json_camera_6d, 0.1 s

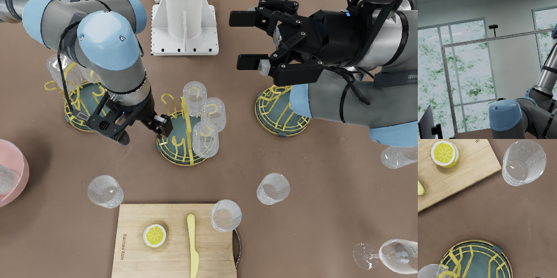R -153 -25 661, -3 39 92, -90 -42 15, 79. L 32 -136 363, -100 3 -8, -7 -84 53, 88. Camera 815, 7 -41 -91
{"right": {"position": [-0.153, -0.025, 0.661], "rotation": [-0.441, 0.819, -0.366, -0.897, -0.417, 0.148], "gripper": 0.079}, "left": {"position": [0.032, -0.136, 0.363], "rotation": [0.054, -0.537, -0.842, -0.070, -0.843, 0.534], "gripper": 0.088}}

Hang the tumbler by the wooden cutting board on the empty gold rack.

{"right": {"position": [-0.249, 0.060, 0.673], "rotation": [-0.612, 0.707, -0.354, -0.791, -0.560, 0.247], "gripper": 0.079}, "left": {"position": [0.032, -0.136, 0.363], "rotation": [0.054, -0.538, -0.841, -0.070, -0.843, 0.534], "gripper": 0.087}}
